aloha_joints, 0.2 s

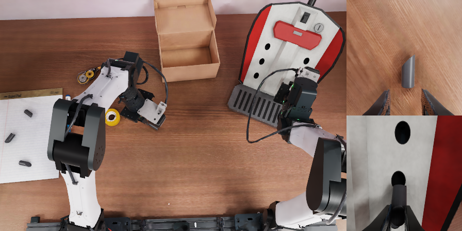R joints -12 97 38 27 14 6, 414 -371 92, 76 -39 -53, -44 -90 3, 13. L joints -15 122 86 -62 20 109, 333 99 36, -21 -31 -93, -84 54 1, 29. Camera 18 25 913, 35 -1 -94, -3 -100 0
[-0.268, 2.132, 1.500, -1.074, 0.358, 1.902, 0.31, -0.203, 1.698, 0.655, 0.469, 0.242, 0.109, 0.14]

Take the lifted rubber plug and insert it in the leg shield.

[-0.276, 2.151, 1.472, -1.036, 0.355, 1.921, 0.30, -0.212, 1.724, 0.672, 0.482, 0.222, 0.101, 0.00]
